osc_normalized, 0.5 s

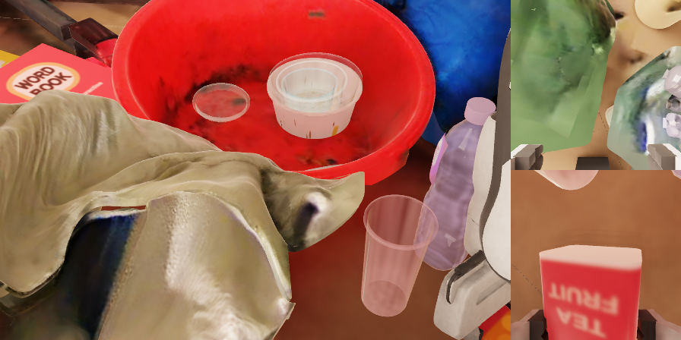R 163 -584 70, -16 17 -97, -32 -94 -12, 57. L 337 454 464, 4 -2 -100, 2 -100 3, 78. Camera 153 -4 781, 38 -63 -68, -85 -53 1

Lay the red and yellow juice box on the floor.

[0.001, 0.002, -0.078, 0.000, 0.000, 0.000, -0.38, 0.000, 0.000, 0.000, 0.000, 0.000, 0.000, -1.00]
